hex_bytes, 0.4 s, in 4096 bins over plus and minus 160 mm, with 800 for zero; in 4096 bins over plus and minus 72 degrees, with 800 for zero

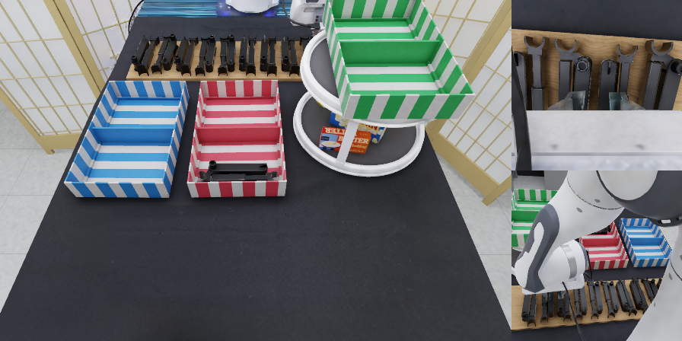R 189 480 828, -2 99 17, 100 0 6, 31. Camera 566, 0 81 59, 100 0 0

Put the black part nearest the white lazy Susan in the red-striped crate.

941C428227DC7FF8869AD
